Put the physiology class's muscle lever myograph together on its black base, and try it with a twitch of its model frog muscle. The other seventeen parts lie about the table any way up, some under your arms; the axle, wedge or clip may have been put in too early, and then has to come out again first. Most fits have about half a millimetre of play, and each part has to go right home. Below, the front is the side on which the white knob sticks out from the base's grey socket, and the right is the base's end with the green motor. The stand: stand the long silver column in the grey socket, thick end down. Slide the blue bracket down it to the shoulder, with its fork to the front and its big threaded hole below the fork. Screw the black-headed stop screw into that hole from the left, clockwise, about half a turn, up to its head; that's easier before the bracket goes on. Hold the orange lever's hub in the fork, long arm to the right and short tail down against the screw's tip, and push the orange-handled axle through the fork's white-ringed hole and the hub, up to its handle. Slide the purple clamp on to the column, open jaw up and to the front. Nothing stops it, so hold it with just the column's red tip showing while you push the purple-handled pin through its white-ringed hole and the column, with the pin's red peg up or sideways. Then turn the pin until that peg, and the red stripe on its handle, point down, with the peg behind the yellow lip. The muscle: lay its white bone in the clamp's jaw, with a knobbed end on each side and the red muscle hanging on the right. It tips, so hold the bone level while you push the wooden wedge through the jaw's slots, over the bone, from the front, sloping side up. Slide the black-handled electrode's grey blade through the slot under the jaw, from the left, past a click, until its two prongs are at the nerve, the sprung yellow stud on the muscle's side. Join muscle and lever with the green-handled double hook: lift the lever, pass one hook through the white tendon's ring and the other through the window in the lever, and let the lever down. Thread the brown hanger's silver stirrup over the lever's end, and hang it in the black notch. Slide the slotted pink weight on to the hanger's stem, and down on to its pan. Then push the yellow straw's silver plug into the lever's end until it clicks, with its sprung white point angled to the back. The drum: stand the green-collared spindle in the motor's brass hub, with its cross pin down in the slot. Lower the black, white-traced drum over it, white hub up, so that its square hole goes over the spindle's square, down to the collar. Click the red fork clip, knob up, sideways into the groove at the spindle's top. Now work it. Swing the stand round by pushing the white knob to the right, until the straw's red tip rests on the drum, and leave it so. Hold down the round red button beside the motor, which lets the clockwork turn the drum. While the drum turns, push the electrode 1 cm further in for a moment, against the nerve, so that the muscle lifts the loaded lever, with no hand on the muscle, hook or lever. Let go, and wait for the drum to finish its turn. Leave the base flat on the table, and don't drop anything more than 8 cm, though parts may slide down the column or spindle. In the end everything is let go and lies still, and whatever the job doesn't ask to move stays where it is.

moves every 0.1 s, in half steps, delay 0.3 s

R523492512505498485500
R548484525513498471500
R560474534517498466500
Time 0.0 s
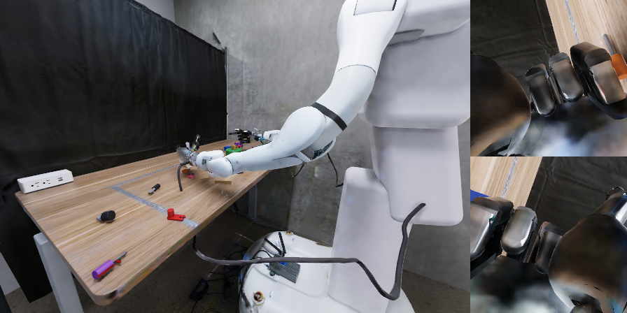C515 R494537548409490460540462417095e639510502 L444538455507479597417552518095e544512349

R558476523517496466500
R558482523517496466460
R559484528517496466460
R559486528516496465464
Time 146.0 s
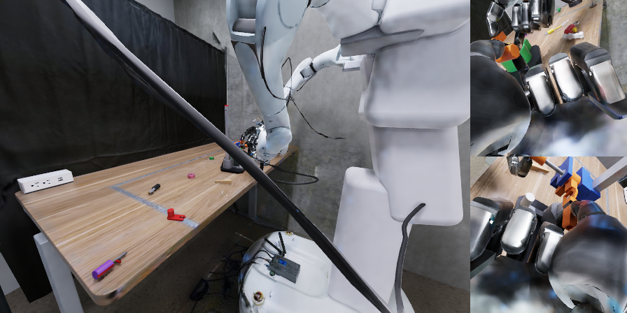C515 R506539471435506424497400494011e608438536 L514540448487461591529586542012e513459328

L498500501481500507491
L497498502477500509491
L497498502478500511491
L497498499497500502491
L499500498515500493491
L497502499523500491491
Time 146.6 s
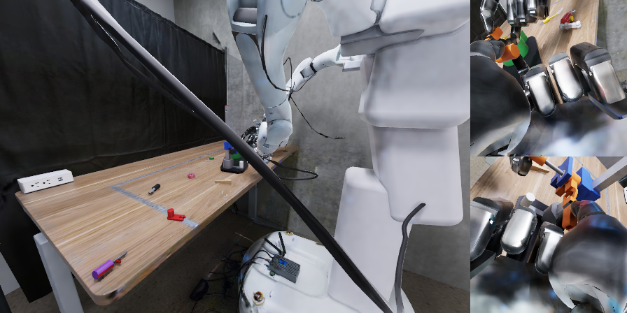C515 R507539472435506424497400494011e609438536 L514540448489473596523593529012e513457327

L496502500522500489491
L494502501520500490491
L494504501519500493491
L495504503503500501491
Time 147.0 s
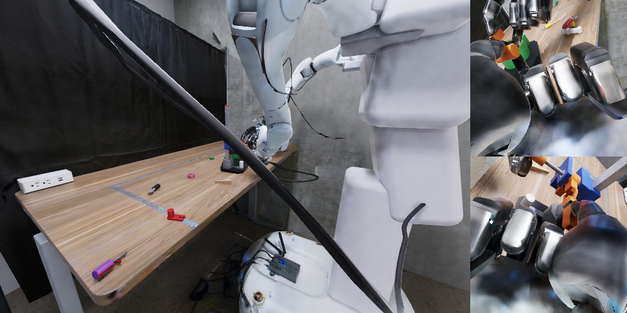C515 R507539471435506424497400494011e609438536 L514540448487462592529587540012e513458328

L495504503487500505491
L496500500489500504491e494480501
L497500499e494488506
hold
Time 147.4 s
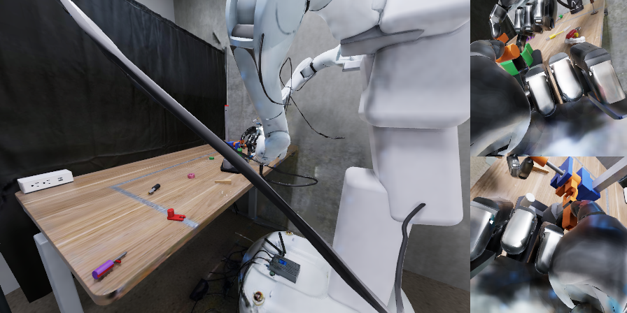C515 R507539472435506424497400494011e609438536 L514540448487459590530585543012e512460329

hold
hold
L496500500
L496500500
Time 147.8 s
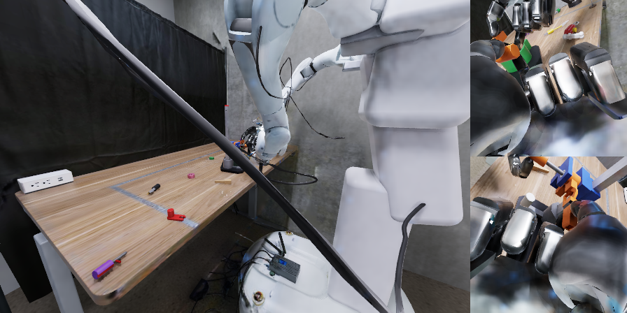C515 R507539471435506424497400494011e609438536 L514540448487460591529586542012e512459329

L496500500
hold
hold
L500500500
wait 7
R499500503 L502500499
R500500504
R500500504
R500500504
R500500504
R500500504
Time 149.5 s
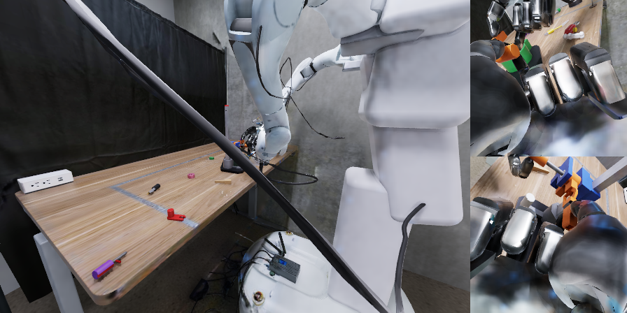C515 R507539471435506424497400494011e609438536 L514540448487460591529586542012e512459329

R500500504
R499502503
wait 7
L501500502
L498500501
L497500502
L495500503
L495500503
L493500504
L493500504
L495500503
L494500501
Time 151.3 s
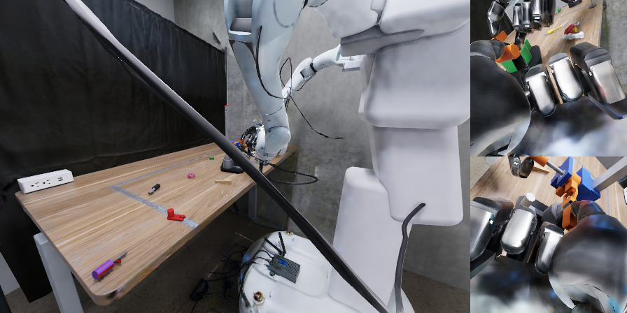C515 R507539472435506424497400494011e609438536 L514540448487460591529586542012e512459329

L494500501
L494500501
L494500501
L494500501
L494500501
L494500501
L494500501
L492500502
L492500502
L492500502
L492500502
L492500502
L494500501
L494500501
L500500500
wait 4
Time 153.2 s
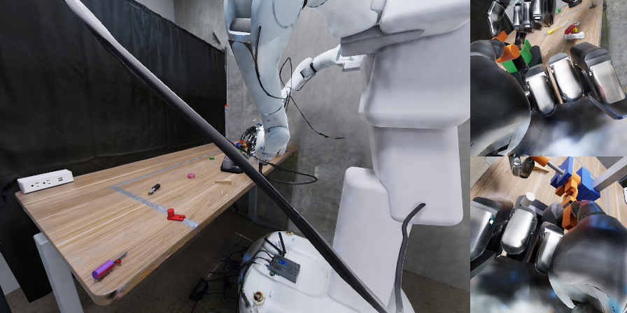C515 R507539472435506424497400494011e609438536 L514540448487460591529586542012e512459329

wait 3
R500500500500500500524 L499498498499504498491
R500500500500500500524 L499498498497506495491
R500500500500500500517
R500498500
R500498500
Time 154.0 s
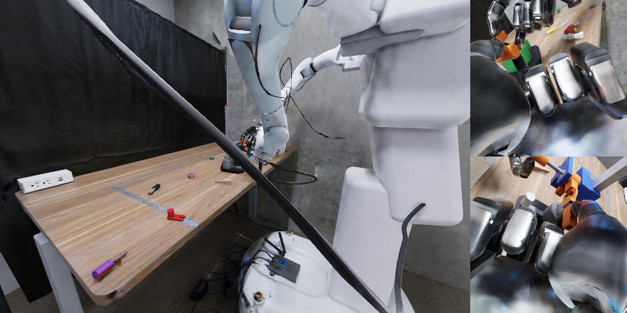C515 R507539472435506424497400494027e609438536 L514540448488461592531586540012e512458329

R499500503
hold
hold
hold
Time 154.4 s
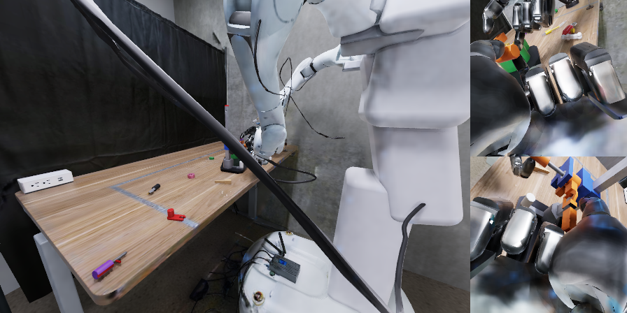C515 R507539471435506424497400494030e609438536 L514540448489462592532586540012e512457329

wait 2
L498500501
L497500502
L497500502
L494500501
L494500501
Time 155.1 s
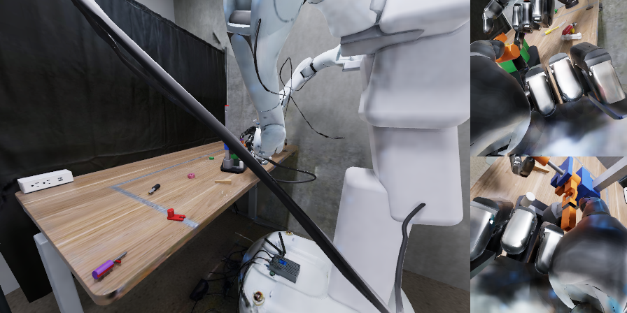C515 R507539472435506424497400494030e609438536 L514540448489462592532586540012e512457329

L494500501
L494500501
L494500501
L494500501
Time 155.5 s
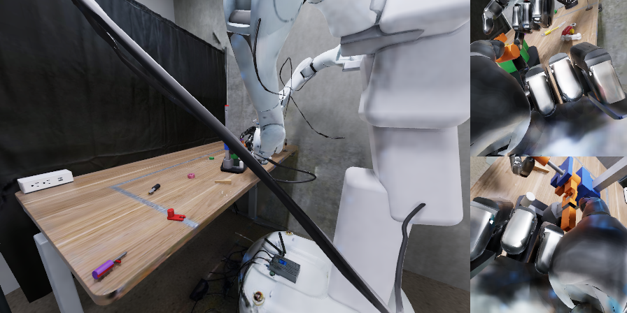C515 R507539472435506424497400494030e609438536 L514540448489462592533586540012e512457329

L494500501
L494500501
L494500501
L494500501
L492500502
L492500502
L494500501
L494500501
L494500501
L494500501
L494500501
L494500501
L500500500
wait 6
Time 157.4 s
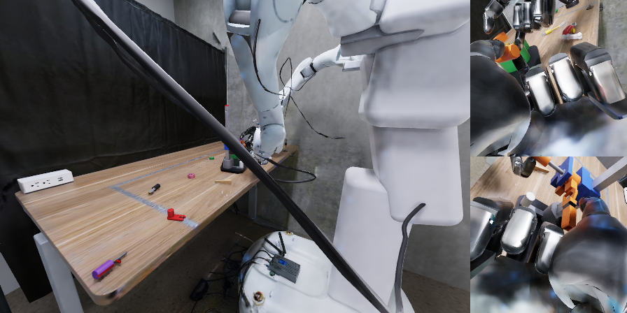C515 R507539472435506424497400494030e609438536 L513540448488462592532586540012e512457329

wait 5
L499498503
L495498503
L493500504
L490500503
L489500504
L486500504
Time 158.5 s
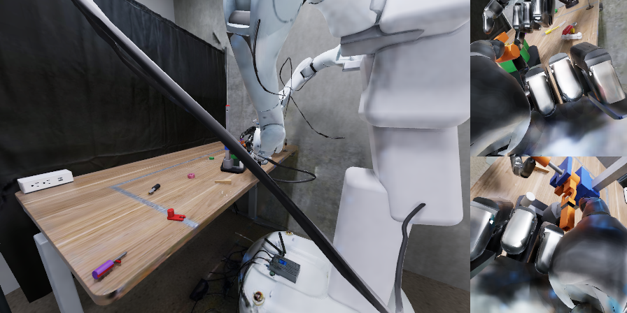C515 R507539472435506424497400494030e609438536 L513540449489462592532586540012e511457329

L500500500
L500500500500500500491
hold
hold
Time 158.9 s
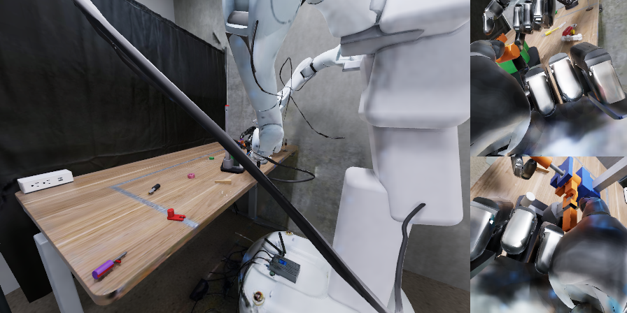C515 R507539472435506424497400494030e609438536 L513540449489462592532586540012e511457329

hold
hold
L497500499500504500491
L495500499500508500491
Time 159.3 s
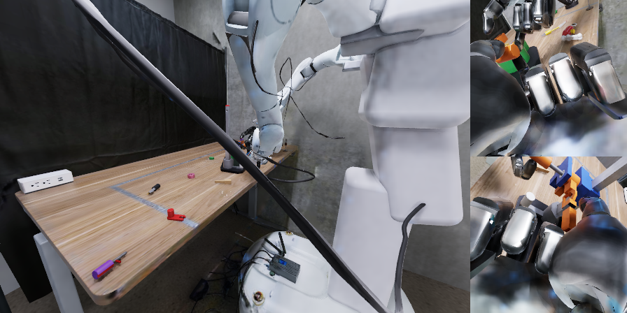C515 R507539472435506424497400494030e609438536 L513540449489462592533586540012e511456329

L492500498
L493500500
L493502500
L491502501
L491502501
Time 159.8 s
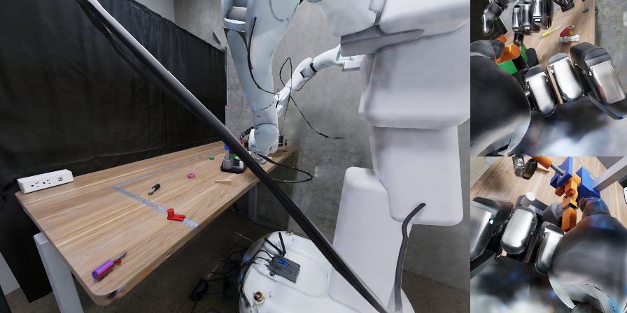C515 R507539472435506424497400494030e609438536 L513540449492462592534586539012e511456330

L491502501
L491500501
L491502501
L491502501
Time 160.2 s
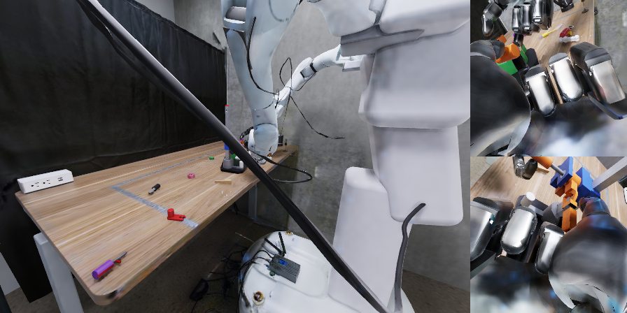C515 R507539472435506424497400494030e609438536 L512540450493461592535586539012e511455330

L491502501
L490502499
L490502499
L490502499
L491502501
L489502502
L491500501
L493500500
L493502500
L493502500
L493500500
L493500500
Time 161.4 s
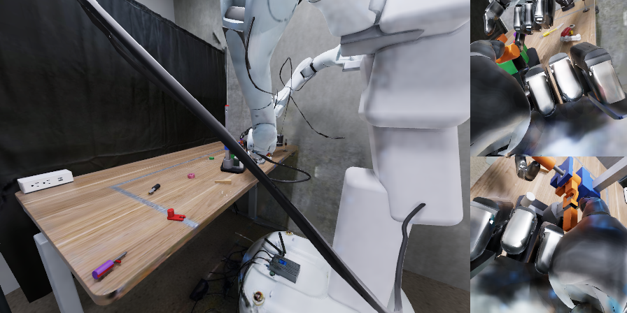C515 R507539472435506424497400494030e609438536 L512540450493462592534586538012e510455330

L494500501
L500500500
L500500500
hold
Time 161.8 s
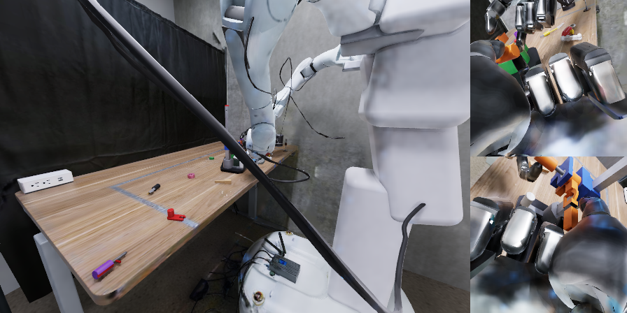C515 R507539472435506424497400494030e609438536 L511540450492462592534586538012e510455330

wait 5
L502500499500502500491
L498500501
L494500501
L492500502
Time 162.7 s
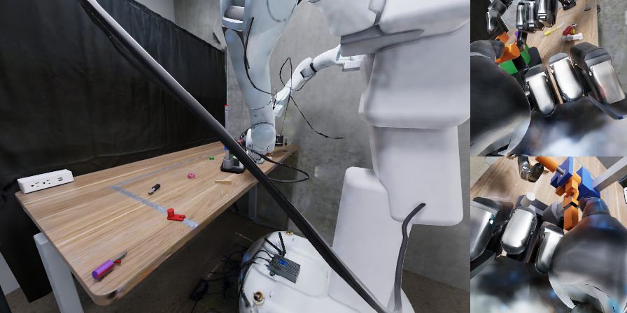C515 R507539472435506424497400494030e609438536 L511540450492462592534586538012e510455330

L490500503
L490500503
L489500502
L489500502
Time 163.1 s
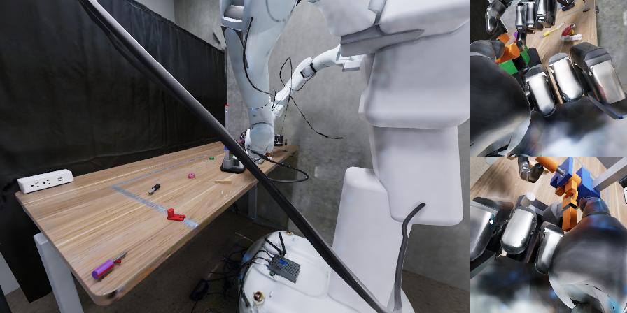C515 R507539472435506424497400494030e609438536 L511540450493462592535586538012e510455331

L489500502
L489500502
L491500501
L491500501
L489500502
L489500502
L489500502
L489500502
L489500502
L489500502
L489500502
L489500502
L489500502
L489500502
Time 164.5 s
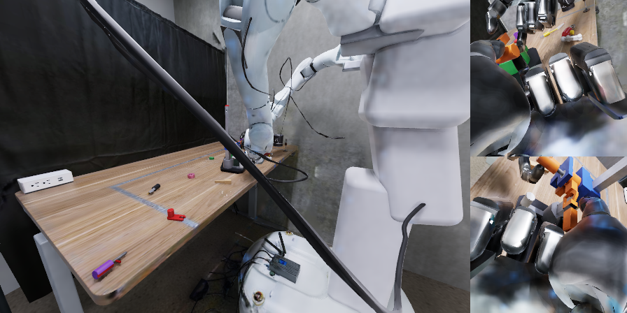C515 R507539472435506424497400494030e609438536 L510540451493462592535586538012e510455331

L489500502
L491500501
L491500501
L491500501
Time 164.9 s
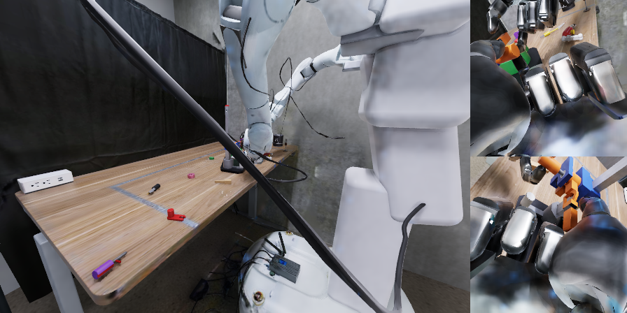C515 R507539472435506424497400494030e609438536 L510540451493462592535586538012e510455331

L491500501
L491500501
L491500501
L491500501
L500500500
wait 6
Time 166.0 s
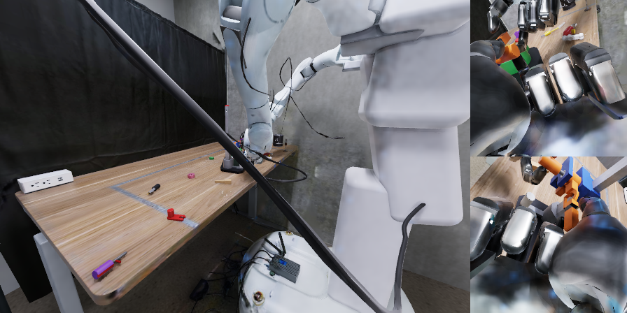C515 R507539472435506424497400494030e609438536 L509540451493462592534586538012e510455331

hold
L500500500500502500491
L498502501501504502491
L496502500
L494502501
L495500503
L495500503
L493500504
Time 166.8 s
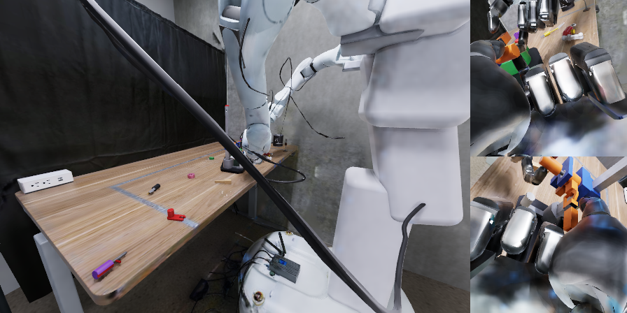C515 R507539472435506424497400494030e609438536 L509540451495461592534586538012e509455332

L492500502
L492500502
L492500502
L490500503
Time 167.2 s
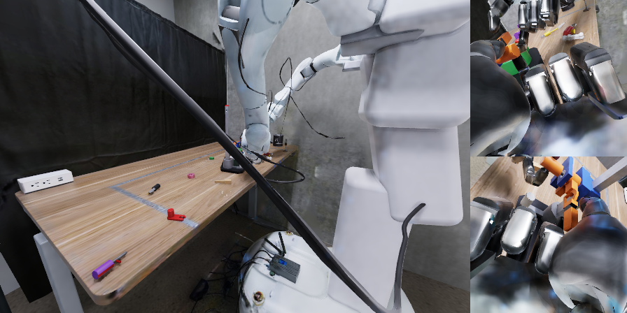C515 R507539472435506424497400494030e609438536 L509540451495461592534586538012e509455332

L490500503
L490500503
L492500502
L492500502
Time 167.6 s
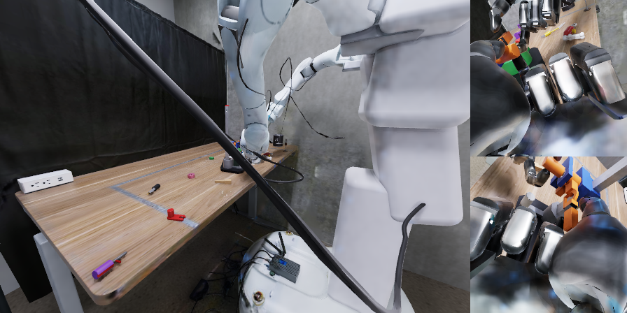C515 R507539472435506424497400494030e609438536 L508540452495461592534586538012e509455332

L492500502
L490500503
L490500503
L490502503
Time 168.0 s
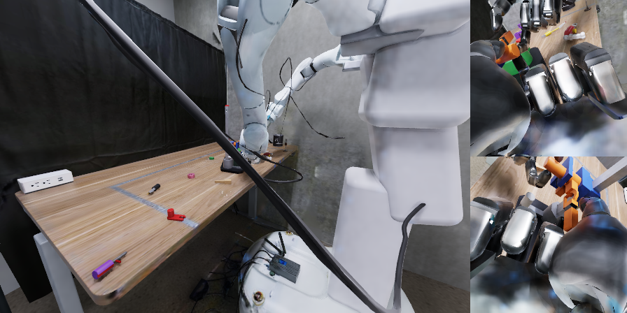C515 R507539472435506424497400494030e609438536 L507540452495461592535586538012e509455332

L492502502
L491500501
L493500500
L493502500
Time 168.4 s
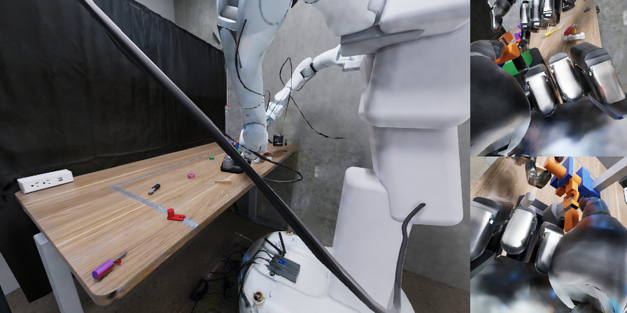C515 R507539472435506424497400494030e609438536 L507540452495461592535586538012e509455333

L491502501
L491500501
L491500501
L500500500
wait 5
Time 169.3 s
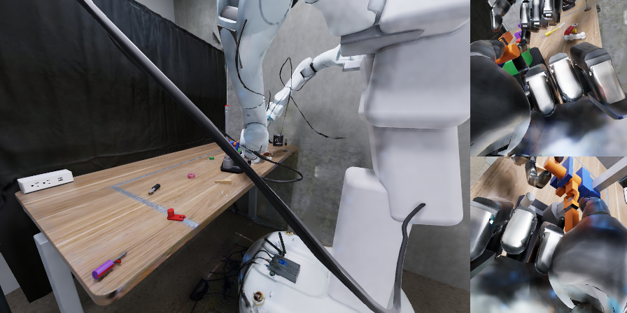C515 R507539472435506424497400494030e609438536 L508540452495461592534586538012e509455333

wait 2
R500500500500500500508 L500500500502502499524
R500500500500500500508 L500500500502502499524
R500500500500500500505 L500500500500500500517
L504500500
R493498516 L506508483
R487498529 L505514469
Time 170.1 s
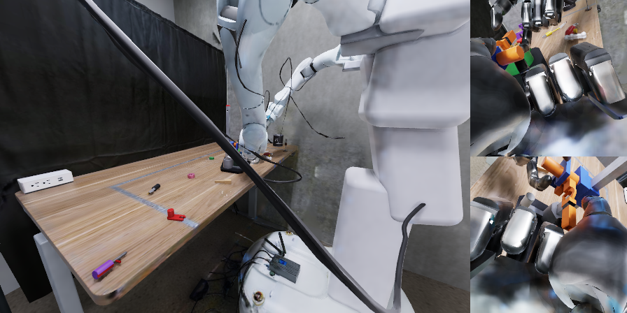C515 R507539472435506424497400494037e609438536 L507540452495461592534586538029e509455332

R484496535 L502518464
R489498521 L501512478
R490498515 L501510483
R492498514 L504508484
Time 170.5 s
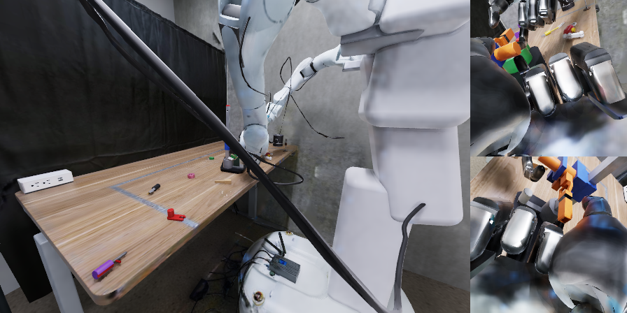C515 R505539476435506424497400494037e609438536 L507541448495461592534586538030e510455331

R491498517 L503510482
R492496514 L503510482
R491496512 L501508483
R491496512 L503508482
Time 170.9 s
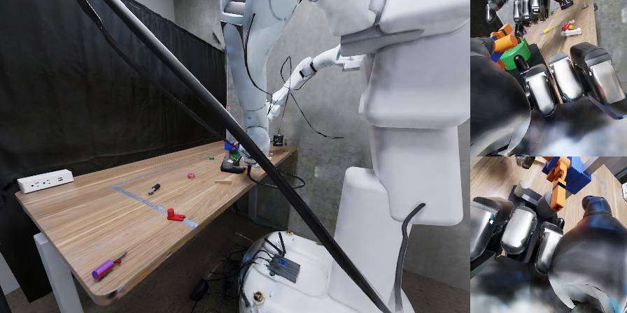C515 R504539479435506424497400494037e608437536 L507542445495461592534586538030e511455329

R491496512 L502508485
R495498508 L502506492
R497498502 L502502496
L503502498
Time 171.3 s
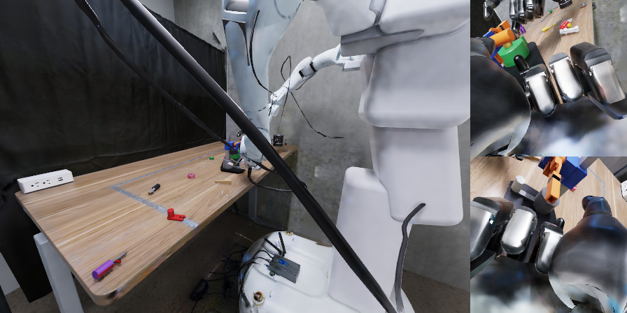C515 R503538482435506424497400494037e608437536 L508544442495461592534586538030e512455328

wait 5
Le518512480
Le536526460
L496498500e546534452
L495492503e549536454
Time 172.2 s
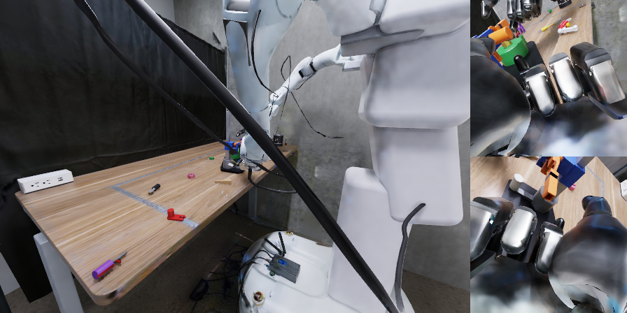C515 R502538482435506424497400494037e608437536 L508544442496461592535586538030e513457326

L495498496e553538452
L497508488e559540451
L502514480494502501500e568546445
L500510481e577554442
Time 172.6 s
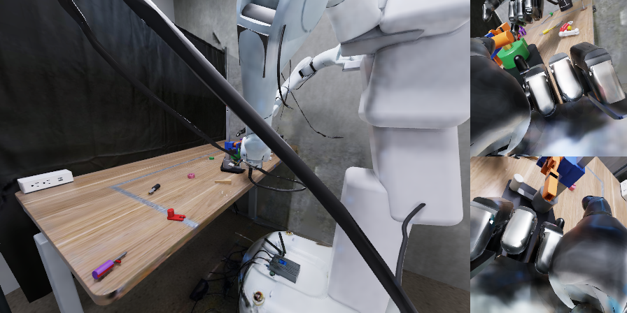C515 R502538482435506424497400494037e608437536 L508542444495459591535584541030e519462321

L499510479494502501500e593564437
L499512475492502502500e612576430
L498512473493502504500e629590427
L497512472491502505500e626584429
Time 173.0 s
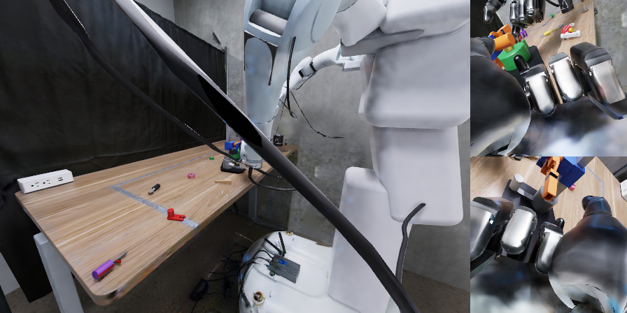C515 R502538482435506424497400494037e608437536 L508543445494458591536584541030e521465319

L498512469491502505500e620578432
L497512467491502505500e616572433
L496512465490502506500e612566435
L495506473493500504500e603564443
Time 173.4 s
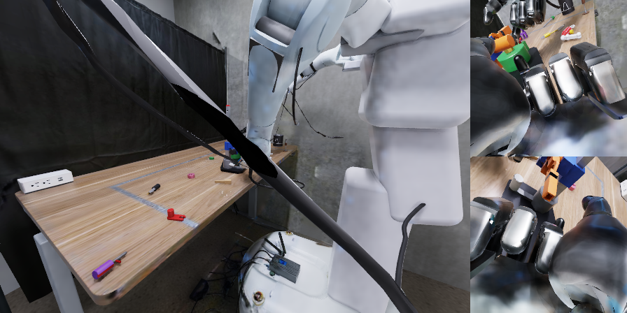C515 R502538482435506424497400494037e608437536 L508543446494458590536583542030e524468317

L494502478495500503500e596560450
L493502476495500503500e589554454
L492502475493500504500e582546458
L490502471493498504500e574538460
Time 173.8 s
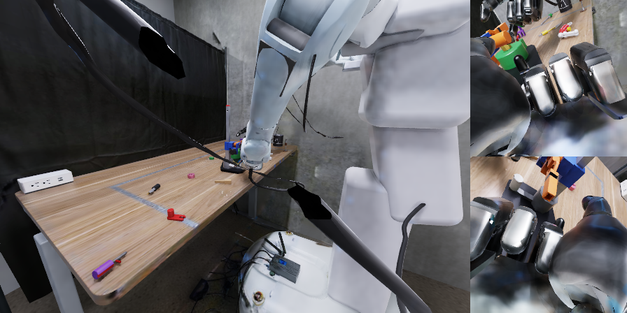C515 R502538482435506424497400494037e608437536 L509544445495459591536584540030e528471315

L486502469493498504500e566528463
L485504467493498504500e557520466
L485504467493496504500e548512471
L485504467493498504500
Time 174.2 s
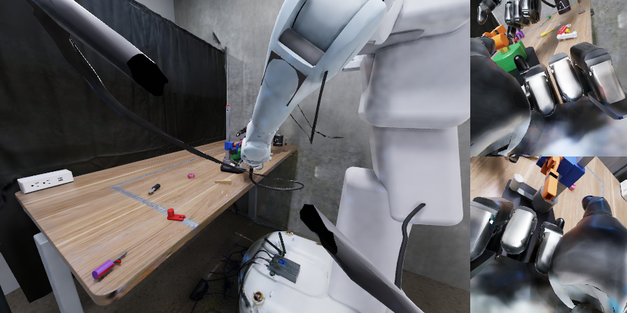C515 R502538482435506424497400494037e608437536 L510543446496458591537584540030e531474313

L488504472493498504500
L493506481495500503500e521502485
L502506485e521506488
L499508482
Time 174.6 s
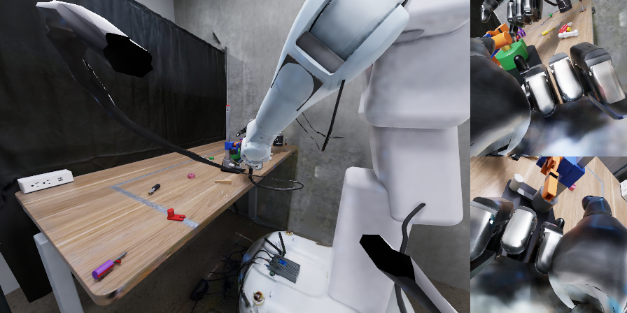C515 R502538482435506424497400494037e608437536 L508543443495459591535585540030e535476311

L496508481493500504500
L499510482494500501500
L501504490
L500502496
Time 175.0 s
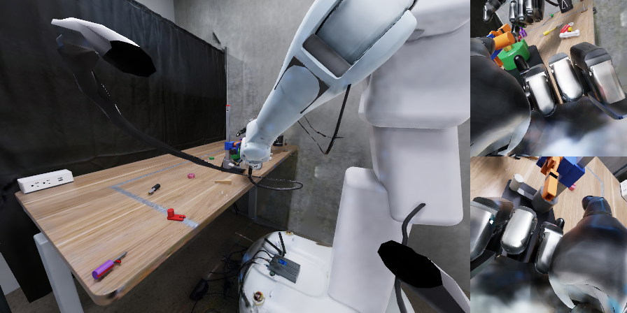C515 R502538482435506424497400494037e608437536 L508544443495460591535585539030e537477311

L498502497
hold
hold
hold
